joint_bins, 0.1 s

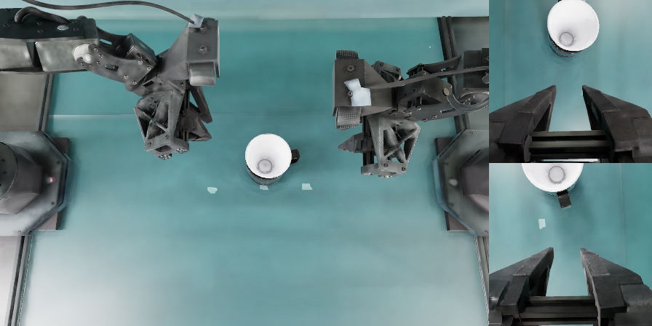R joints -9 -18 36 4 49 -9, 44 -143 169, 3 41 -91, 100 -6 1, 25. L joints 16 -9 26 -24 44 24, 54 68 187, -14 -54 -83, -98 -4 19, 25. Camera -139 4 690, 26 1 -97, 0 -100 -1

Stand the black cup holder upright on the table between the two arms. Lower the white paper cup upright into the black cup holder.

done
